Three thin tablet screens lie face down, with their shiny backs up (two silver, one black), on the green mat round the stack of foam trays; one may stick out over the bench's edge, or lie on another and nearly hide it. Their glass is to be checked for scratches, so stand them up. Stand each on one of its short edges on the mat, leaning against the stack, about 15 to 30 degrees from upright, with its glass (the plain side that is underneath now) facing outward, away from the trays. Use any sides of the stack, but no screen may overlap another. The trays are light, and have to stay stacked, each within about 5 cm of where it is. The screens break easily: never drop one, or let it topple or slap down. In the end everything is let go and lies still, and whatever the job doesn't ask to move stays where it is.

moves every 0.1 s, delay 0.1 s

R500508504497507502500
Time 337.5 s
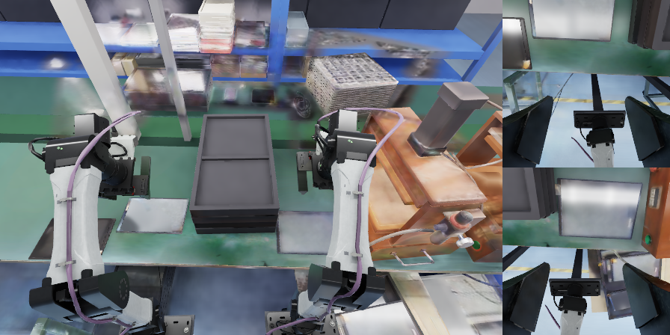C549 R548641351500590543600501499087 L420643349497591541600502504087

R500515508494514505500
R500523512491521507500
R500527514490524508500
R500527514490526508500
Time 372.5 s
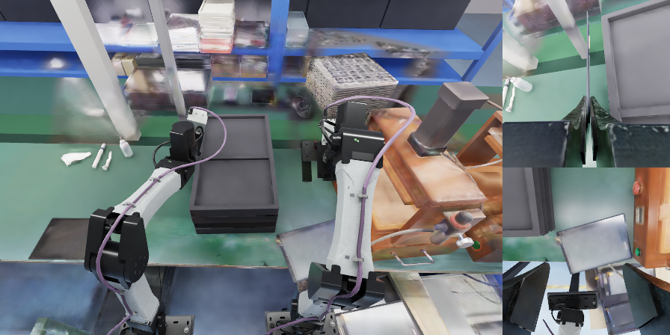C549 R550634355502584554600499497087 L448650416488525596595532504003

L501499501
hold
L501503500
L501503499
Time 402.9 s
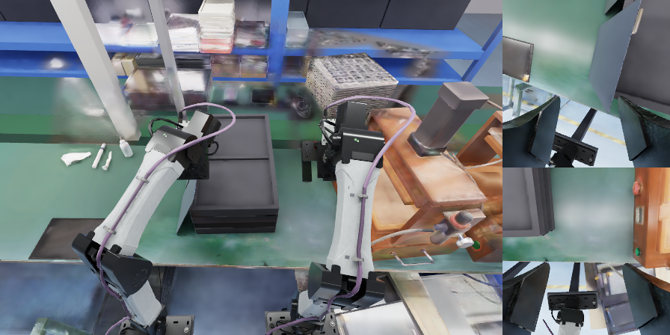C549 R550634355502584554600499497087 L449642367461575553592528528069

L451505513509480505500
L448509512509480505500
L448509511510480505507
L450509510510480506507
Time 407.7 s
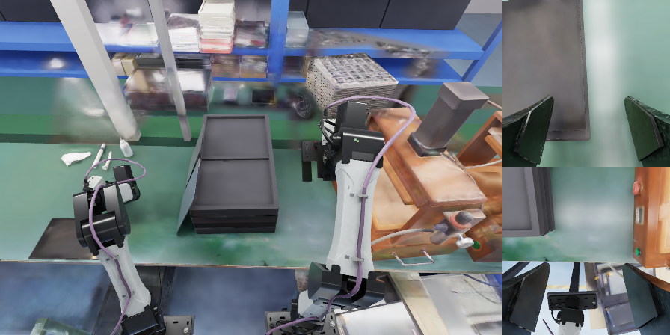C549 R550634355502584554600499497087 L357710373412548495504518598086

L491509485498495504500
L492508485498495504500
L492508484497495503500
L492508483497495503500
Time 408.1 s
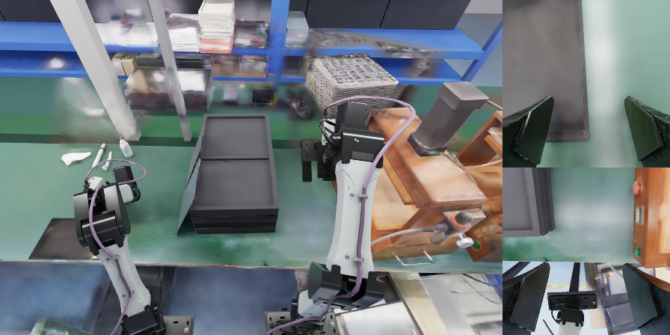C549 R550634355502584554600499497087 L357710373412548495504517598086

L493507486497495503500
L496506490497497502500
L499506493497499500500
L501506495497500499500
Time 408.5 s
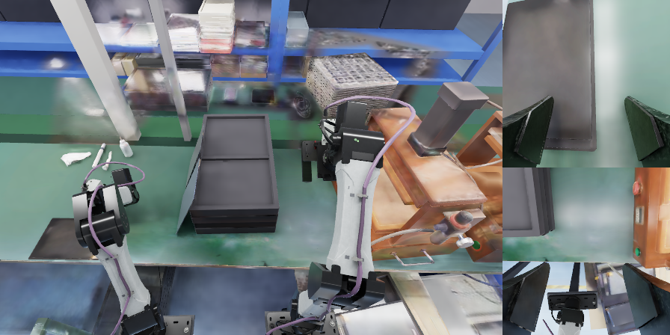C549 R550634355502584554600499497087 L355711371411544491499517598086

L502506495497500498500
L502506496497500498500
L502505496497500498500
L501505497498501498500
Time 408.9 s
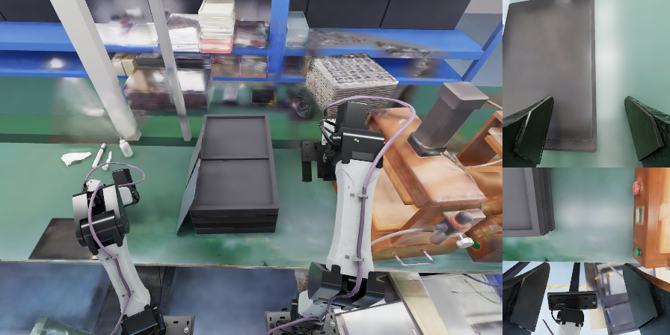C549 R550634355502584554600499497087 L355711370410543491498517599086

L501505497498501498500
L502505497498501498500
L501505497498501498500
L501504498498501498500
L501504498
L502504498498501498500
L501504498
L501504498
L502504498
L505501493498500498500
L508497487498499498500
L507497481498499498500
L507497475497500498500
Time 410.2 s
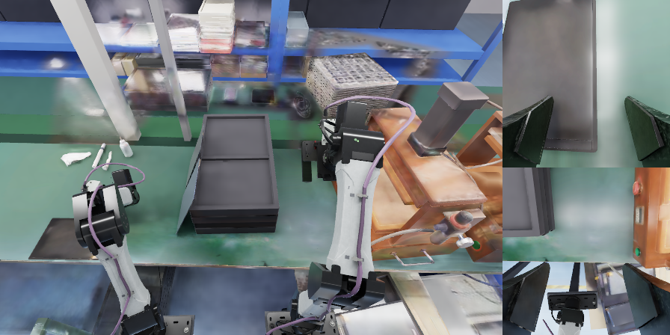C549 R550634355502584554600499497087 L355711369410543490497516599086

L506496473494500498500
L505495475492501498500
L505495474490504498500
L506494471488507498500
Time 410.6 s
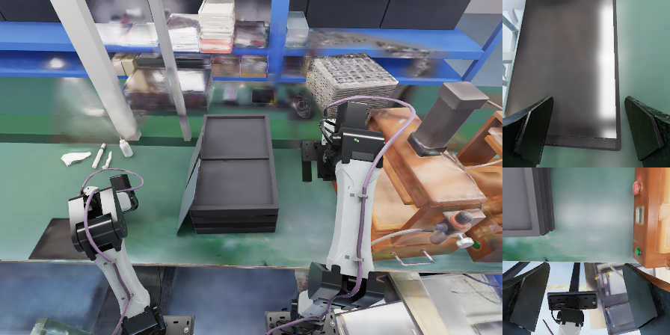C549 R550634355502584554600499497087 L356711362411543488495518598086

L507494468489512498500
L506495469491516499500
L506495474494520499500
L504494481496522499500
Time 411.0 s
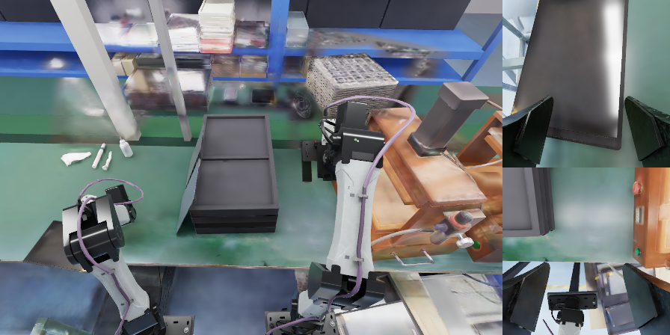C549 R550634355502584554600499497087 L357710351410543493503523597086

L503495491496519499500
L503496497495516499500
L503495503496511500500
L504496503496508499500
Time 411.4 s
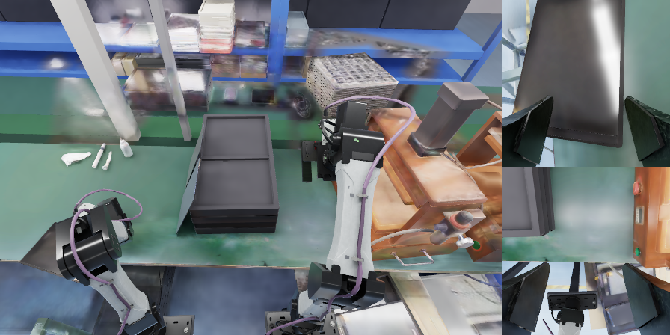C549 R550634355502584554600499497087 L357710346410543505516524596087

L505496502496506499500
L505496501497505499500
L505496501497504499500
L505496501497504499500
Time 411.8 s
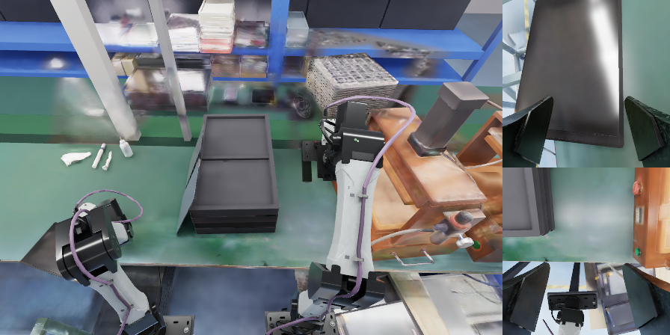C549 R550634355502584554600499497087 L357710346410542507519525595087

L506495509498503499500
L507494517
L508484524
L508474529
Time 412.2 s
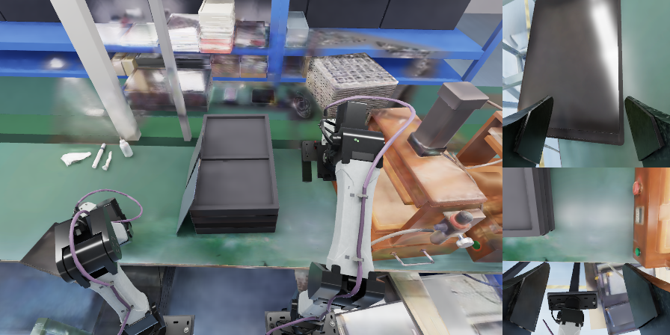C549 R550634355502584554600499497087 L358709346410544506521529593086

L507463527503506500500
L503453523506510501500
L498447516508517502495
L492442514511522504495
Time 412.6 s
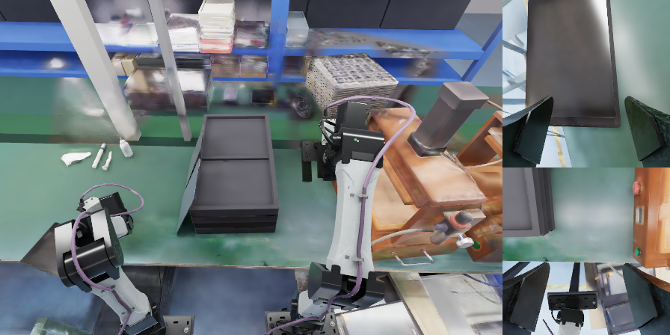C549 R550634355502584554600499497087 L362707347414551508531538587086

L488446506511525506493
L487449503510527508495
L488450505510529511493
L488448507512530514500
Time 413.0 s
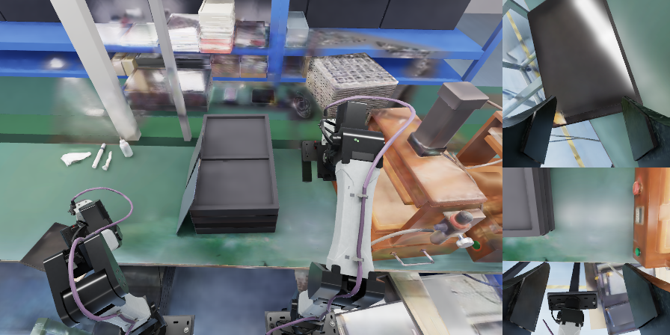C549 R550634355502584554600499497087 L362701340421557524551538577077

L488446508513531516494
L488444509514531519500
L489442510515532521494
L490442511514532523500
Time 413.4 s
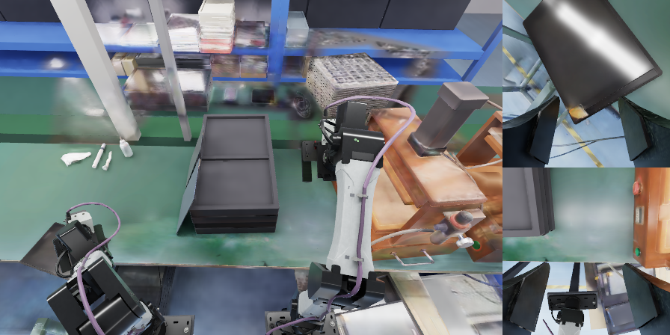C549 R550634355502584554600499497087 L363700331431558542570538561070

L492442511514532525494
L493442510514531526500
L495444508513531528494
L495445507512531529500
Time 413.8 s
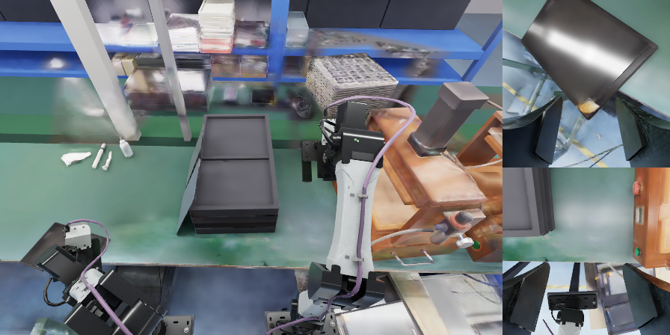C549 R550634355502584554600499497087 L365698325441553561581540543063

L499449506511531531494
L501452504511531533500
L506459503510531535500
L508464502509530537500
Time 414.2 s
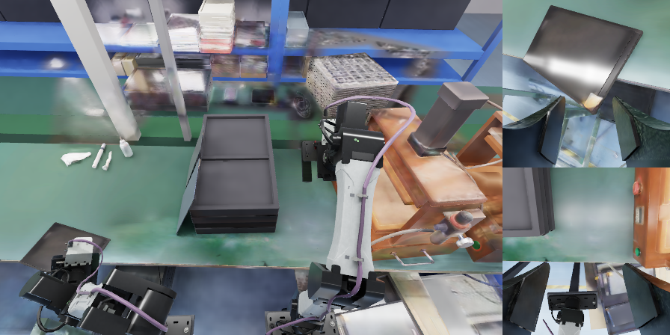C549 R550634355502584554600499497087 L368697320453543577585546526057

L510473505507529539500
L510483506505527539500
L506491509502524538500
L499491510500520538500
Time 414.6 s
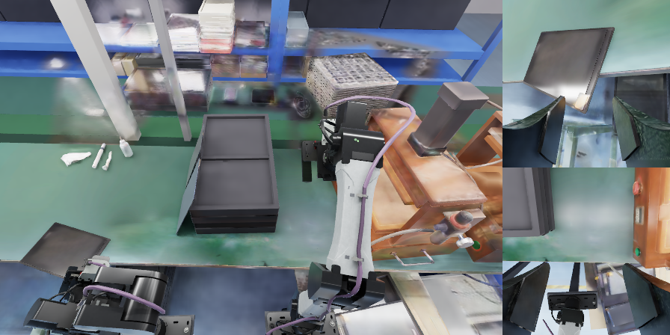C549 R550634355502584554600499497087 L376702318466532588581558510057

L493488509499516536500
L487486508499512533500
L484484507499510530500
L483485507499508526500
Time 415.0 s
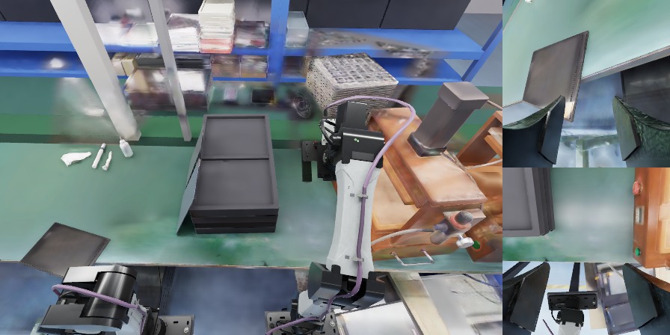C549 R550634355502584554600499497087 L381709319474529592571570498057

L483484507500507524500
L484485507500506521500
L484485507501505519500
L484484507501505519500
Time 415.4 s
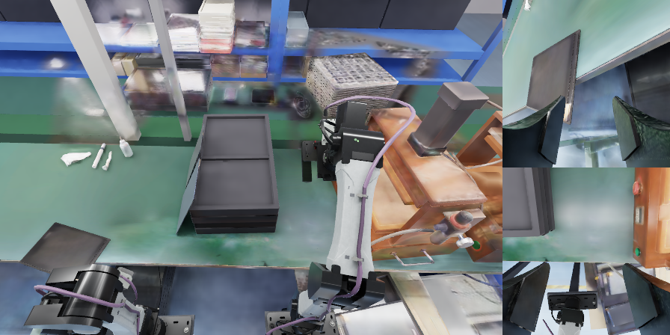C549 R550634355502584554600499497087 L381712319476530592565576492057

L484486508501505518500
L484485508501505518500
L483483508501504516500
L482480507501504516500
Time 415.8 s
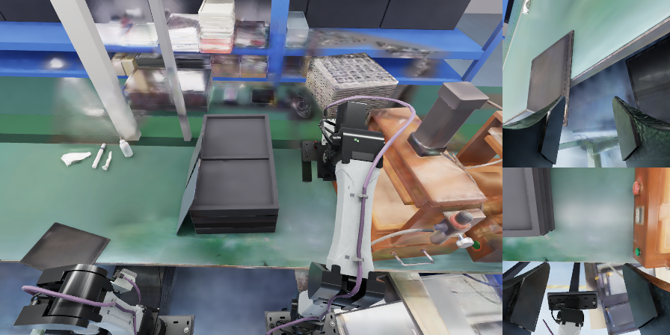C549 R550634355502584554600499497087 L382714319477530592562578490057

L482479507502503514500
L482480506502503513500
L482480506502502513500
L482480505502502512500
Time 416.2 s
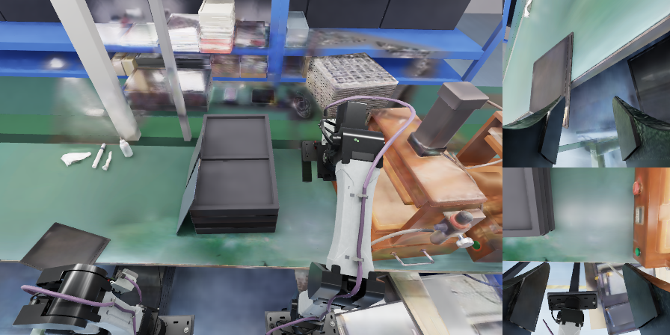C549 R550634355502584554600499497087 L382714320477530593559580488057

L482481504502501512500
L485484502502501509500
L491489502502500506500
L496493501501500503500
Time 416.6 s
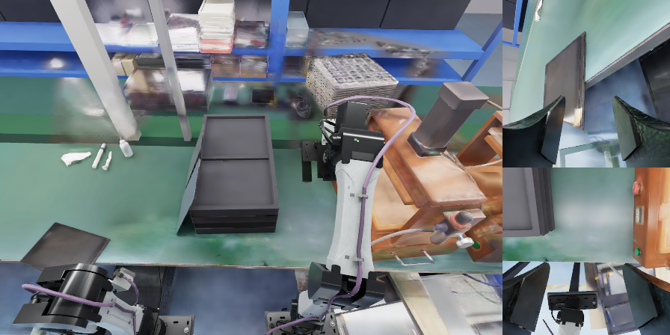C549 R550634355502584554600499497087 L378710321476527593552584489057

L499497500
hold
L501502500
L501502500
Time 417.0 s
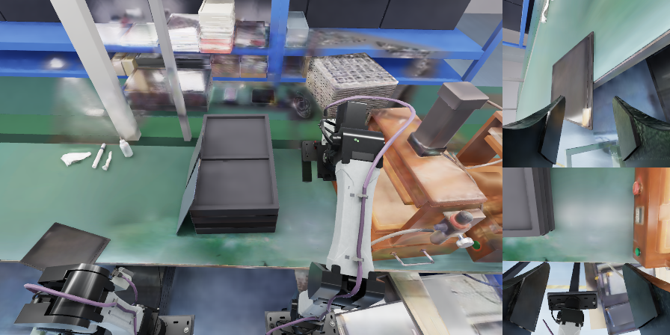C549 R550634355502584554600499497087 L377708321476526594550586489057

L501502500
L501502500
L501502500
L501502500
L501502500
L501502499
L491506501500501500500
L482511503
L473513504
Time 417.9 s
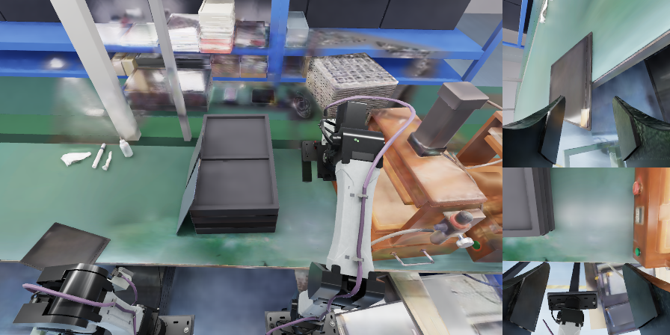C549 R550634355502584554600499497087 L376710321476526594552585489057

L468510505500502503500
L467509506500501504500
L469511507500501504500
L473514507
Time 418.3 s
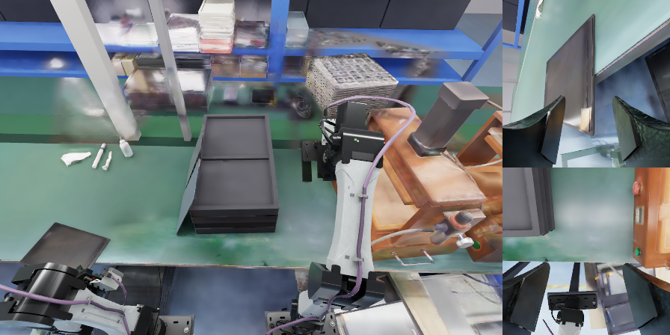C549 R550634355502584554600499497087 L367714323478526594552585488057

L474514506
L480508503
L488505501
L494503499499498501460
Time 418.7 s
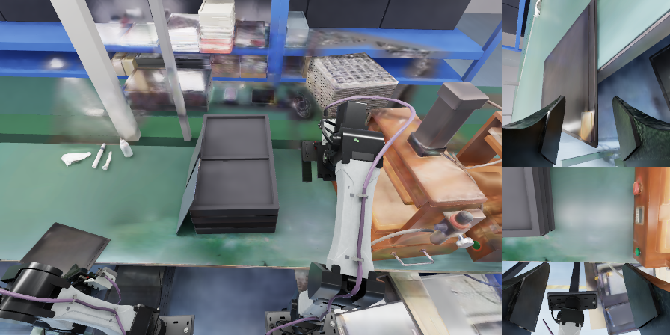C549 R550634355502584554600499497087 L361718325479525595551585488057

L495504499499498500460
L496505498499498500460
L499509498498498496478
L501512497498498493480
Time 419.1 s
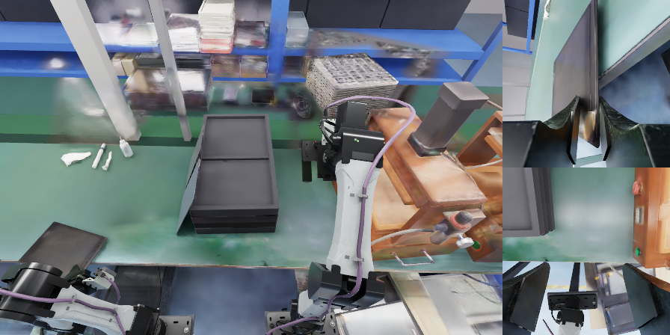C549 R550634355502584554600499497087 L359715326478522595543589489020

L503513497498498491481
L504514497498498491482
L505513497498497490482
L505508497498497490490
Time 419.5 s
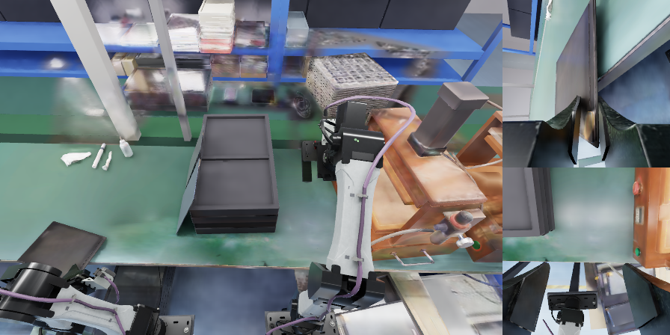C549 R550634355502584554600499497087 L358715326478522595541590489019

L504501498499498490490
L504490498499498491490
L503480498499498491490
L502472499499498492490
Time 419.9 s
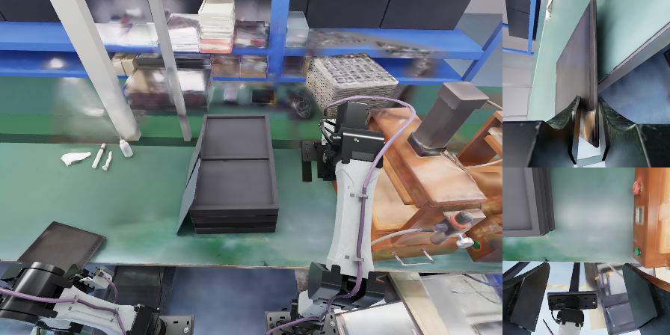C549 R550634355502584554600499497087 L358713326478523595543589488018

L500469500499498493490
L498469500499498494485
L496470501499499495487
L494471501499499495489
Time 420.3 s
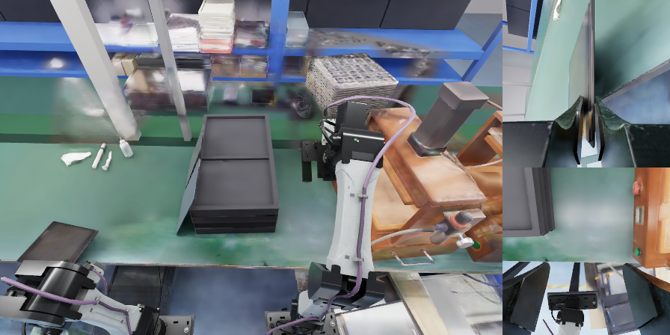C549 R550634355502584554600499497087 L356702326478523595545588489011

L493470502499499495490
L492469503499499496492
L491467503499499497493
L496466501499498497500
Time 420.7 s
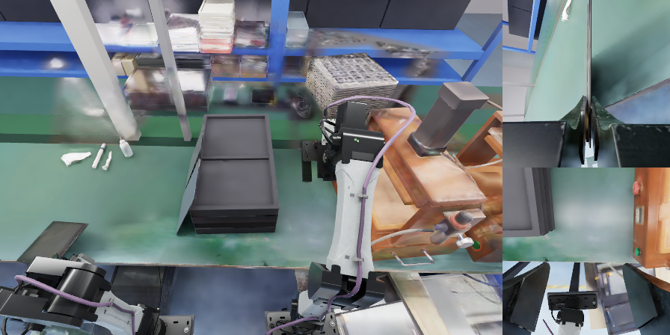C549 R550634355502584554600499497087 L352692327479524595547588488004

L500462500499498497500
L501454498
L501449499
L501457501501501506498
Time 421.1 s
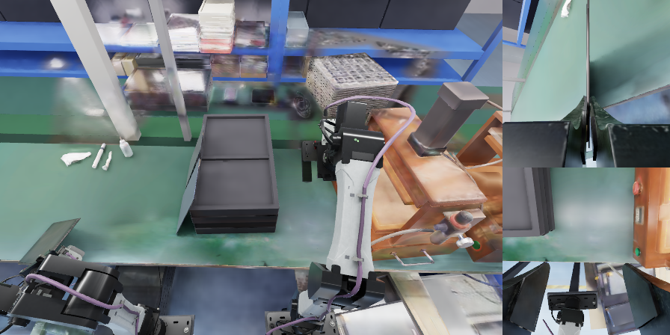C549 R550634355502584554600499497087 L352685327478529593556582488003

L499464502502503510498
L498470503503504513498
L497470503503504515498
L497471503503504515498
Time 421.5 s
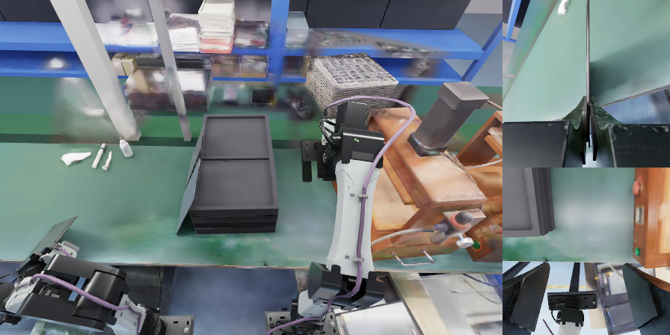C549 R550634355502584554600499497087 L352682327479531593561578488003

L497471503503504515498
L496472503503504515498
L495474503503503515498
L495477504503503514498
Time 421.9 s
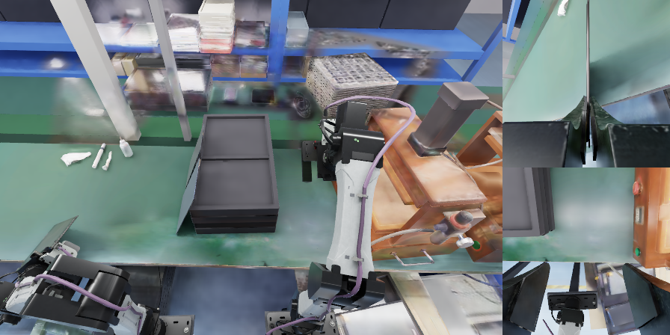C549 R550634355502584554600499497087 L353680326478531593560579487003

L495480504503503512498
L495485503503503510498
L496490502502502507498
L497494501501501504498
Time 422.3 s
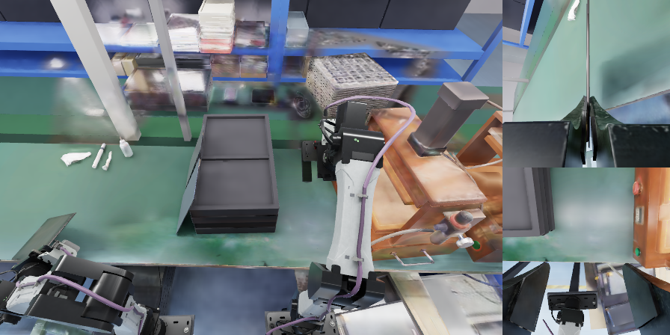C549 R550634355502584554600499497087 L352677327478527594553584488003

L498498501
hold
hold
L500502499
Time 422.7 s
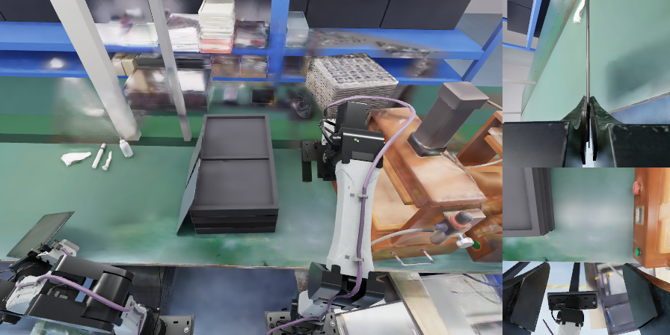C549 R550634355502584554600499497087 L352675328478526594550586488003

L500502500
L500502500
L500502500
L500502499
L500502499
L500502499
R511494491503505499500 L503493503500499496498
R522488483505510499500 L505483507501499494498
R523487482506511498500 L506482506501498493498
R524482477508512498500 L511477510501498491498
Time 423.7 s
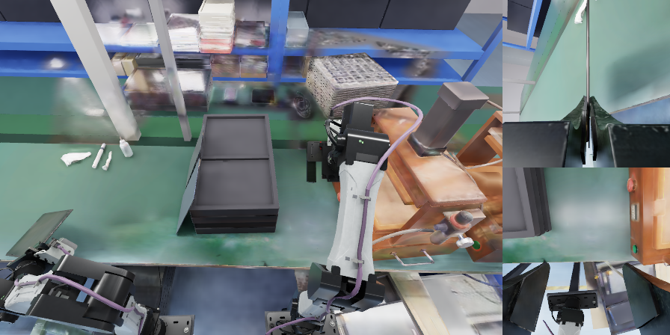C549 R554633353506583555600499490087 L352672328478525594551585489003

R524481474508513497500 L514476512501498488498
R521485479507511498500 L512483510500497488498
R520485479506511497500 L514481512500497487498
R520486479506511497500 L517481513499496486498
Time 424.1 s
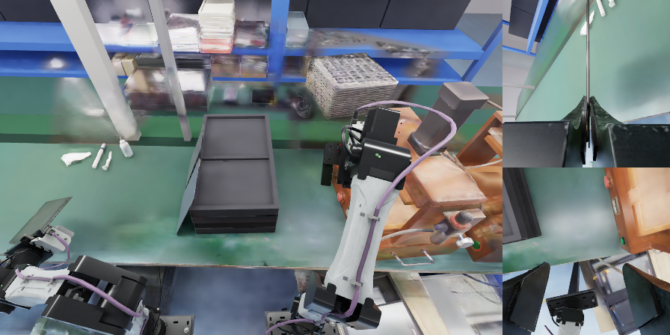C549 R562628346516579560597498477087 L355662333481523595555583491003

R519487480506511498500 L517482513499496486498
R511489486505507498500 L519478514499496486498
R503492493504502498500 L520479514499496486498
R499495497 L521479515499496485498
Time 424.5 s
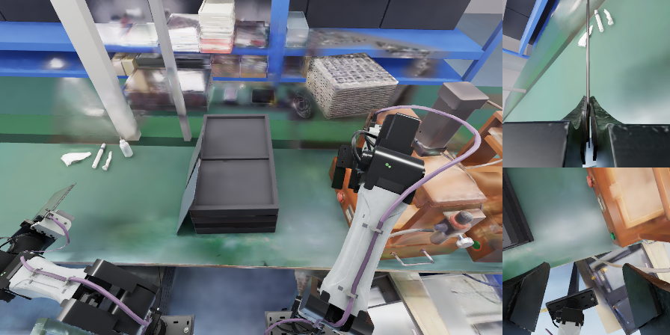C549 R567626341523576561594497467087 L361653338485523596563577492003

R500496498 L523479515499496485498
R500496498 L524478515499496485498
R500496498 L524478515499496485498
R500496498 L516487508499495488498
